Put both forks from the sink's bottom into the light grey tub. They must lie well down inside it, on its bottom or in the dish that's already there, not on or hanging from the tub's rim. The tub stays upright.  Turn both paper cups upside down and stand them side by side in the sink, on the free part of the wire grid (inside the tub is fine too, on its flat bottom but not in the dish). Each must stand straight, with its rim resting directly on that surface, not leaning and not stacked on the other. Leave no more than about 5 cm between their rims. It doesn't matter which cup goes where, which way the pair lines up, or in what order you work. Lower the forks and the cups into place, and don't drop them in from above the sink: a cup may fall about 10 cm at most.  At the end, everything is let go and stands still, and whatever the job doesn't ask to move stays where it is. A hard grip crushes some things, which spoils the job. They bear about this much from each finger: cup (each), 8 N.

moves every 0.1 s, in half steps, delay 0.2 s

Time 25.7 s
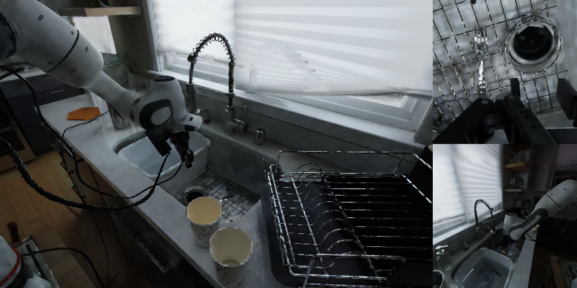C532 R466635428510599509450497586040e392508350

R559566496500498500500
R562576499
R555564503500500500500
R557570505500500500500
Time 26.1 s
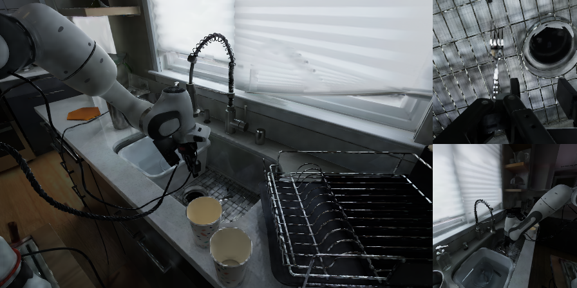C532 R472644423508599507450498587040e397511353

R558574509498500501500
R561578510
R555568510
R550564509500498500500
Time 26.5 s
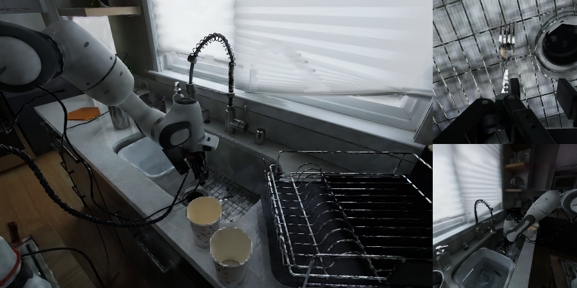C532 R479655423506600505451499587040e405518358

R548554507
R543548507500500500500
R539540506
R533534505
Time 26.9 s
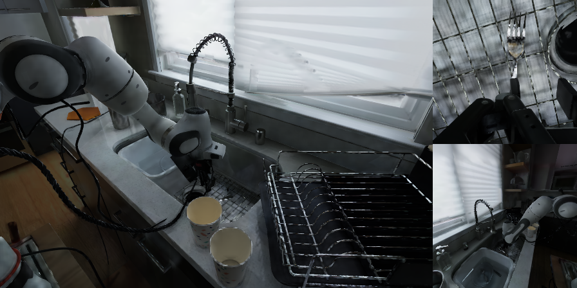C532 R483662423505600503451499587040e410524361

R526528505
R524524504
R521522502500498500500
R521522502
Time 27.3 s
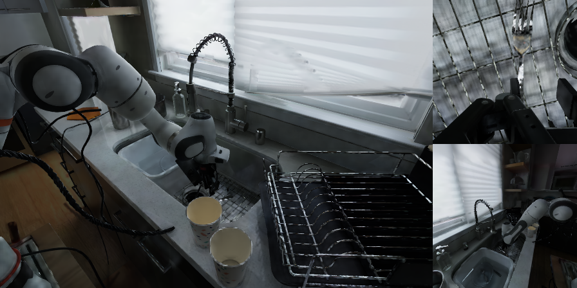C532 R487667423505600503451500587040e413528363

R521522500
R518518499
R514512498
R512506499
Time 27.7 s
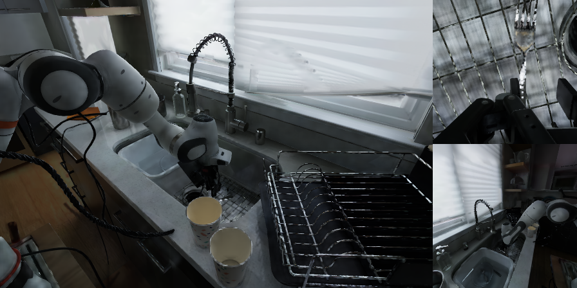C532 R489670424505600503451500587040e415531364

R510504499
R508502498
R508502498
R506502498
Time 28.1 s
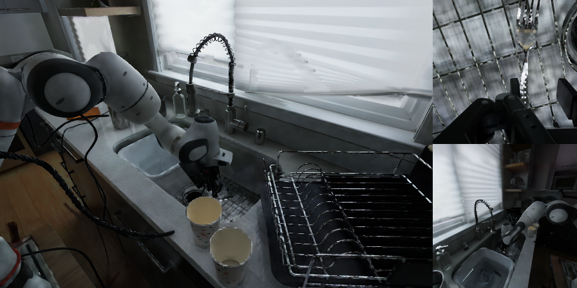C532 R489670424505600503451500587040e415532365

R504502499
hold
hold
hold
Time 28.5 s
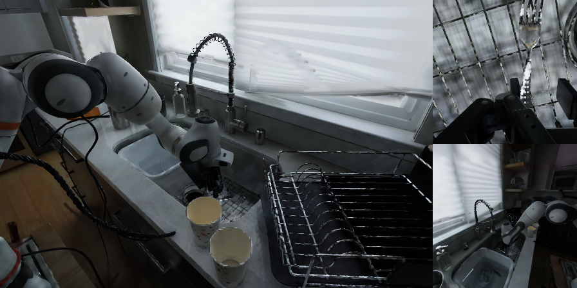C532 R490671423505600503450500587040e416532365

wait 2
R501524502500502500488
R501542502500502500488
R503554503500502500491
R505556505
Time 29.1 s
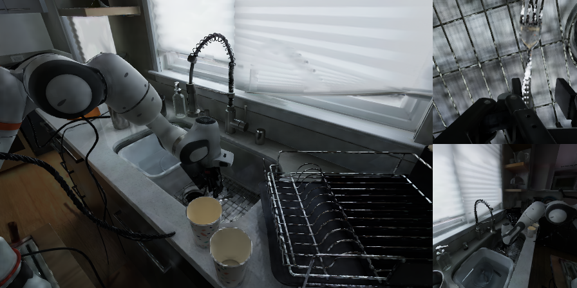C532 R490672423504600503450500587032e416533365

R510548507
R511538509
R511530509
R511524509
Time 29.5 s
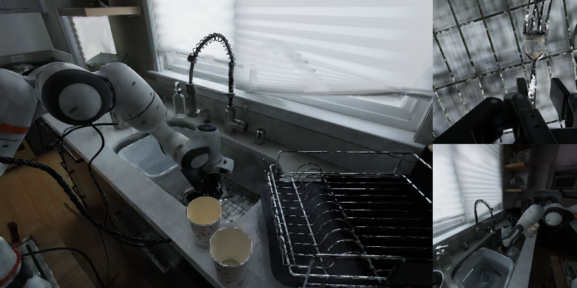C532 R490679422503600501451500587028e418537367

R508522508
R508520508
R508522506
R508518506
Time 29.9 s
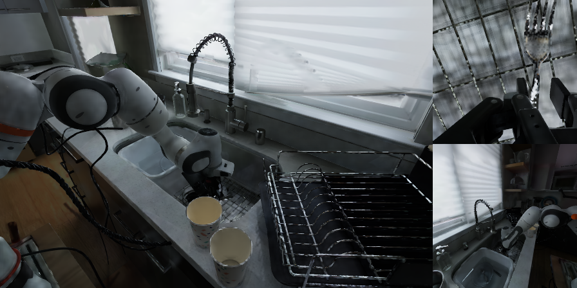C532 R490683423503600501451500587028e420540368

R508512506
R508506506
R506502507
R506500507
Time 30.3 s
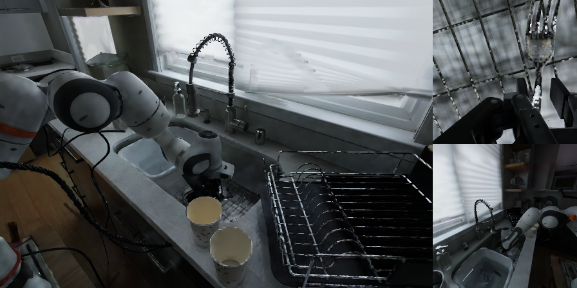C532 R490685423503600501451500587028e420542368

R504502505
hold
hold
hold
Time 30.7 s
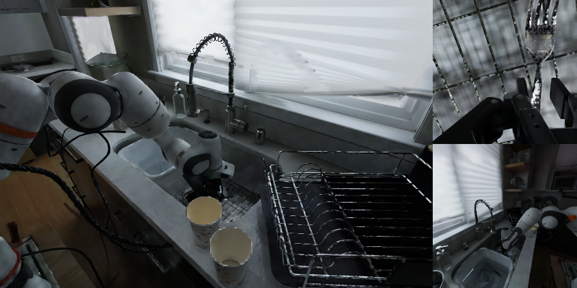C532 R491685424505600503451500587028e420542369

hold
hold
hold
R499498498500502500472
R499498498500502500472
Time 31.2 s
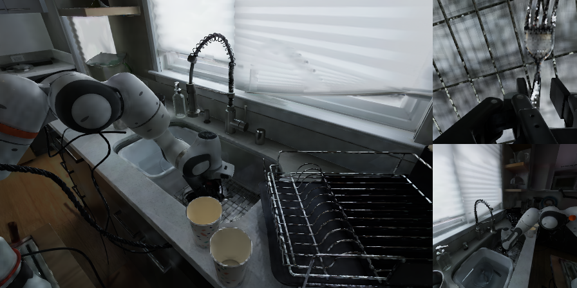C532 R491686424505600503451500587028e421542369

R498498499500502500475
R496500499500502500485
R496500499500502500491
R498500499500502500491
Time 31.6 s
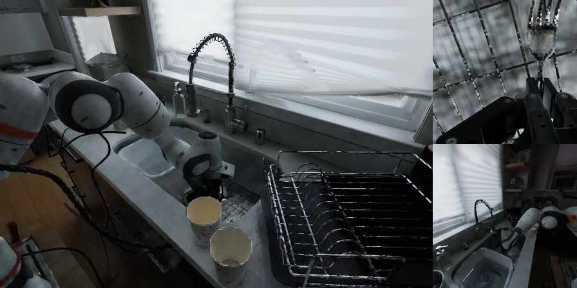C532 R491685424505600503451500587009e421542369

R497500497500502500491
R497500497
R497500497
R497500497
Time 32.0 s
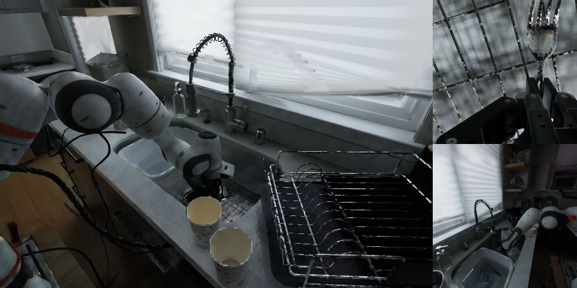C532 R491685424505600503452500587009e421542369

R497500497
R497500497
R497500497
R497500497
R497500497
R497500497
R497500497
R497500497
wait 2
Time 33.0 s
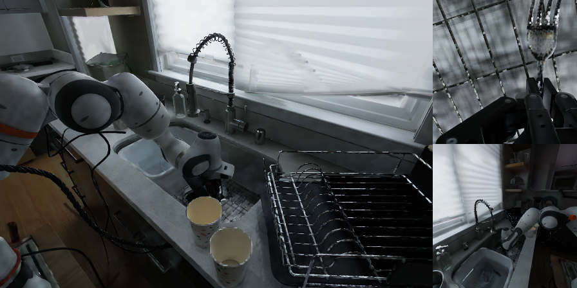C532 R491685424505600503452499588009e421542368

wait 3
R498452499
R495406497
R482364497
R472332495500498500491
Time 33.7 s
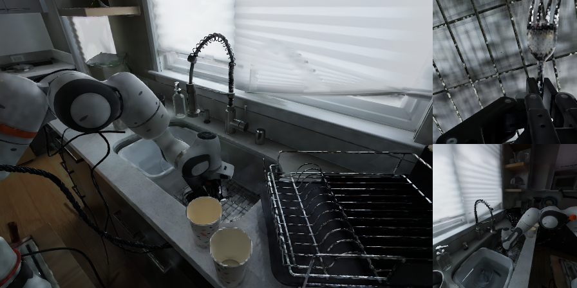C532 R491685423505600503452499588009e420540368

R471364493
R448370492501498498491
R429376491505498496491
R412372491507498494491
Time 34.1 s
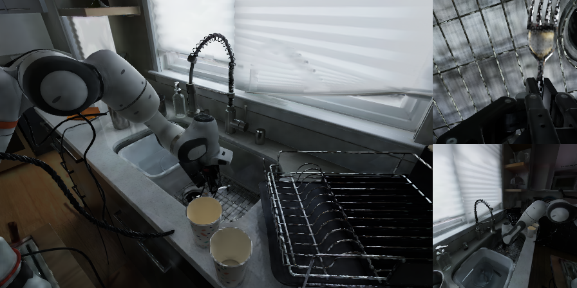C532 R488664424506600505451498587009e412527362

R403360494510498493491
R396358506512498492491
R390360516512498490491
R398384530510500493491
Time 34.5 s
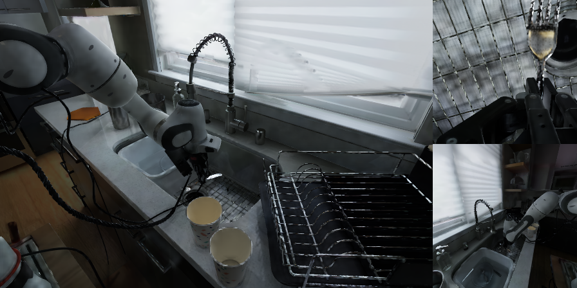C532 R478651423507599507450497587009e403516357

R407408540509500493491
R419428545505498495491
R451450534
R458464543
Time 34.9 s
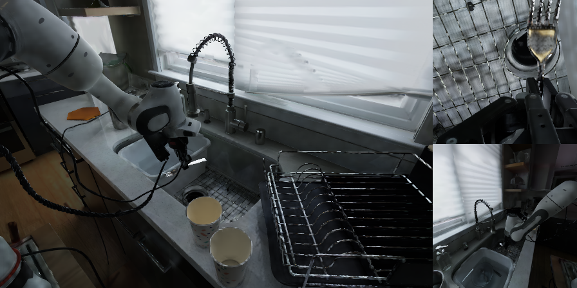C532 R460635429509599513450493586009e390507349

R461470552498498499491
R454474565
R466474555
R471478566496498499491
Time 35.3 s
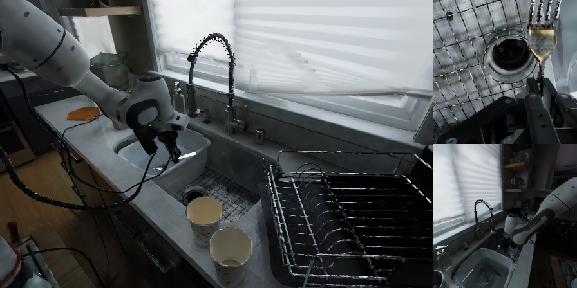C532 R451633434508599514450492586009e386505348

R475484573494498502491
R473492589492498502491
R486494577494498502491
R491510586492498502491
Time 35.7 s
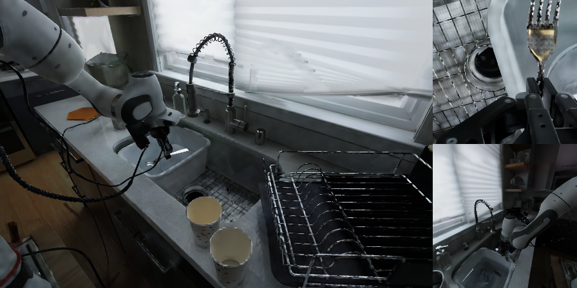C532 R444632441506599513449492586009e385505349

R496520588490498503491
R494530599489498505491
R501522587490498503491
R506532590489498505491
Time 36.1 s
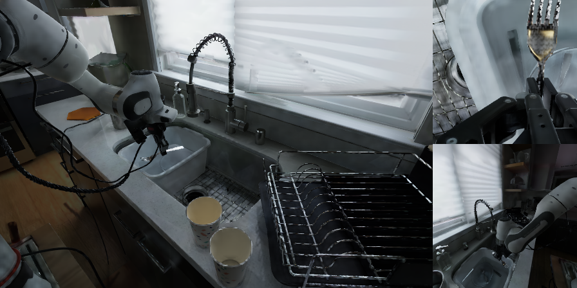C532 R438635449503599511449492586009e386508355

R511538590487498506491
R513546598487498506491
R515536585489498505491
R518544586489498505491
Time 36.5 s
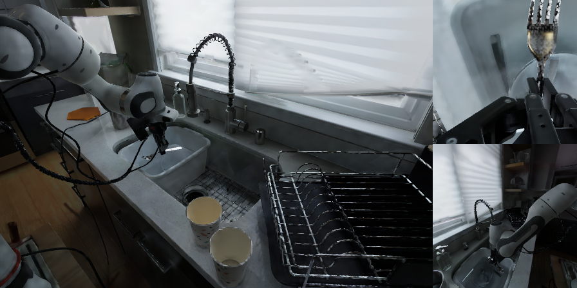C532 R435640458499600506448494585009e390514363

R518550588487498506491
R519556597486498508491
R519544582489498505491
R519552584489500505491
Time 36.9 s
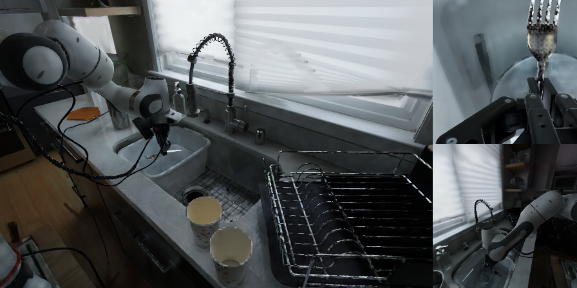C532 R435647467494600501448496585009e394523372

R519556582489500505491
R517556583489500505491
R517550576491500505491
R517548562494500502491
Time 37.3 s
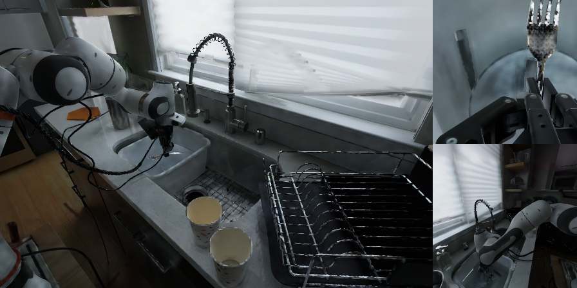C532 R434655475490599496447498585009e398534380

R517544547
R517536537
R514528529
R513522525498500499491
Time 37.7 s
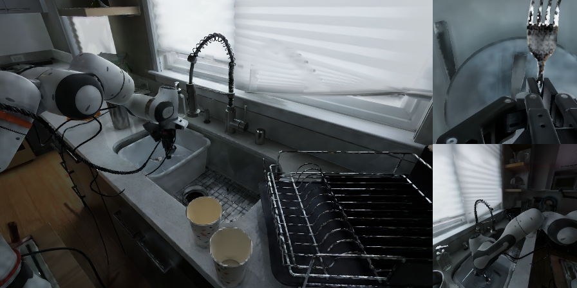C532 R435664481488599494447499585009e400545386

R513516523
R513514523
R512514522
R510516522
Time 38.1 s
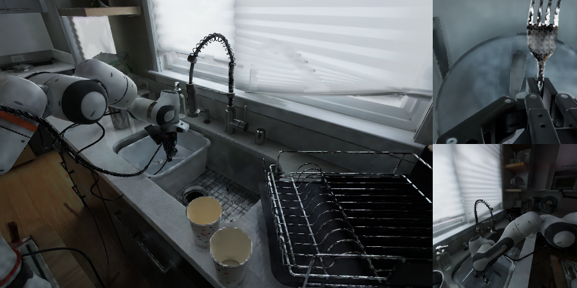C532 R435668482487599493447499585009e401548388

R510512520
R510506520498500499531
R512500520498500499531
R512498520498500499530
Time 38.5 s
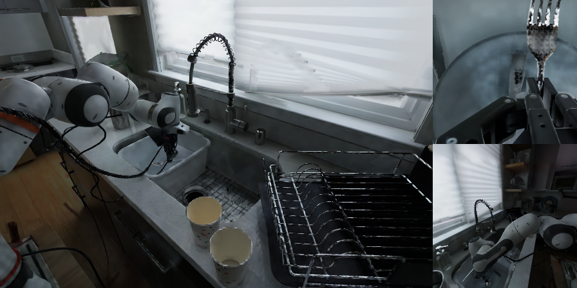C532 R435670482487599493447499585009e401550389

R511496518498500499520
R511498516498500499510
R511498516
R511496516
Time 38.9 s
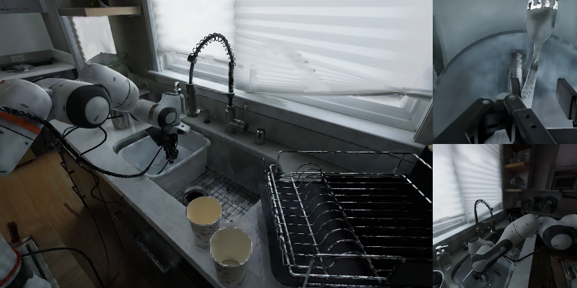C532 R435671482486599492447499585039e401551389

R510492514
R508492508
R507494502
R506496498
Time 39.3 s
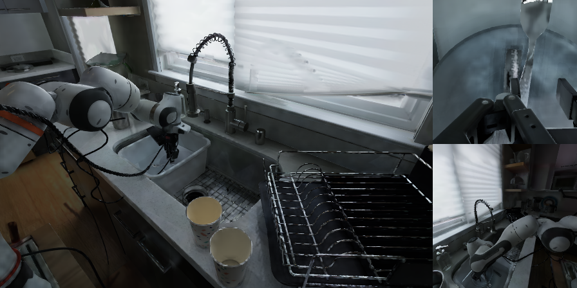C532 R436671485486599492447499585040e401554390

R505498496
R503500495
hold
hold
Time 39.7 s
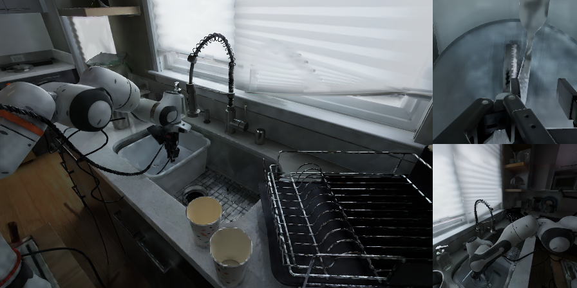C532 R437670485487599492447500585040e401554390

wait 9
R496460472501488496500
R495420445502476493500
R493382423506466490500
R491354407507460490500
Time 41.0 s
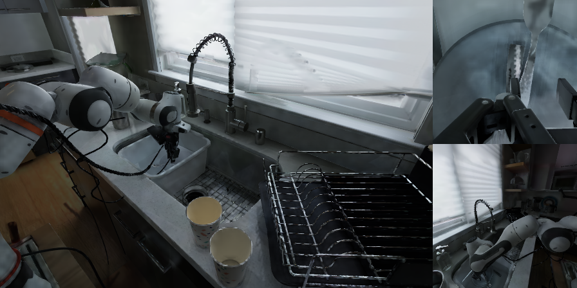C532 R437669483488599491446501584040e401552389

R490384420509470493500
R489388410507468494500
R490392405506464492500
R497392391502458491540
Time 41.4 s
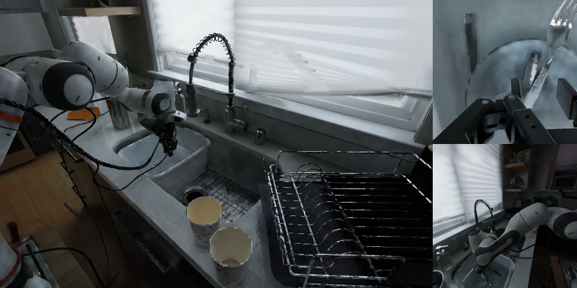C532 R436650473495599490433504575040e397533380

R499388378498456492540
R502404379492460494540
R504422381487466497535
R506438388483468499526
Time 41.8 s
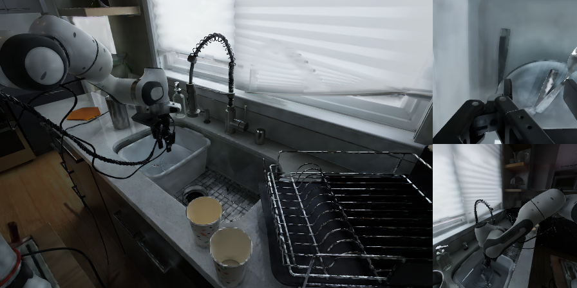C532 R438636459501599487421509561062e392520370

R505458420487476499516
R508468423485476500507
R512472418481476499500
R516472408477476500500
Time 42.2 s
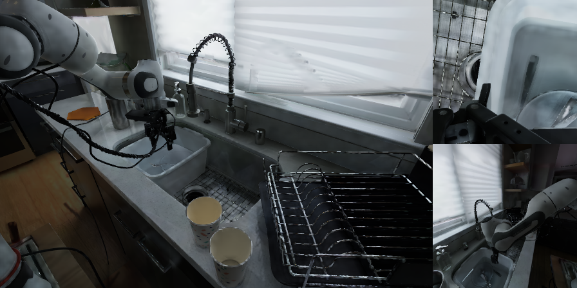C532 R439629446504598479416515553088e389513362

R514474430484480500500
R516472429482480501500
R518472422480478502500
R520472414475476501500
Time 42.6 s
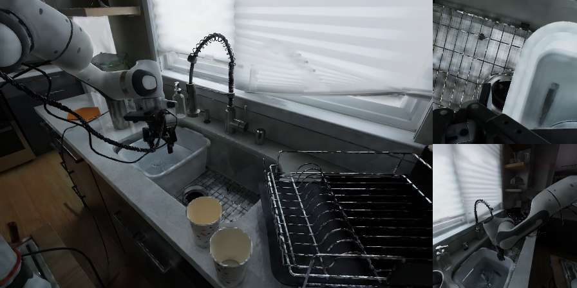C532 R441627434507595469413521544088e387510359

R515476436482480501500
R517476433480480503500
R519476428476478505500
R522476423474478505500
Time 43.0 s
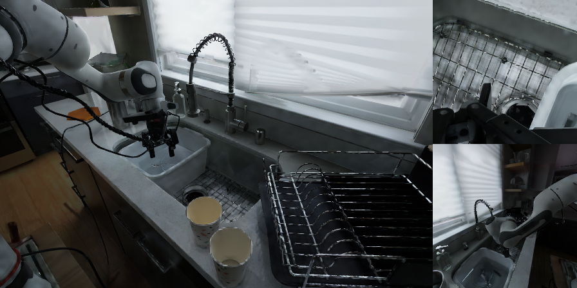C532 R444625422511590457410527534088e387509357

R527478418471478506500
R530478415469476507500
R527482426471478506500
R532484427469478509500
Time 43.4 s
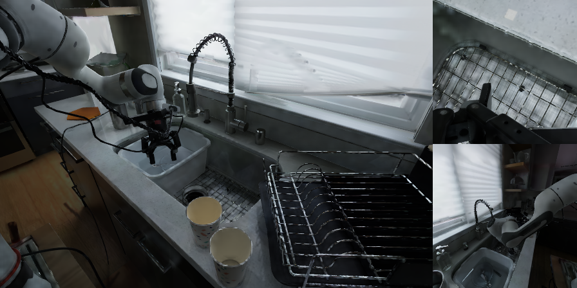C532 R448622410515582445408531522088e386509356

R535486426465478510500
R531490441472482510500
R536496442466482512500
R541500439462482513500
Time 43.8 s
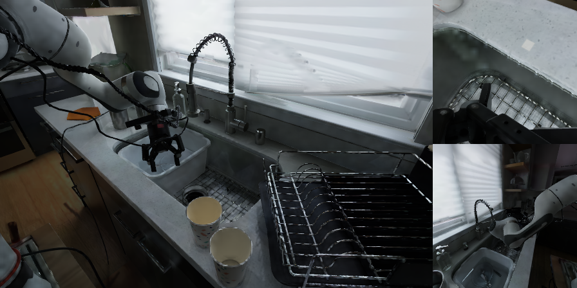C532 R453619397519571432406533509088e387509356

R536504457470484512500
R540508458466484514500
R547506452461484515500
R556506447453484517500
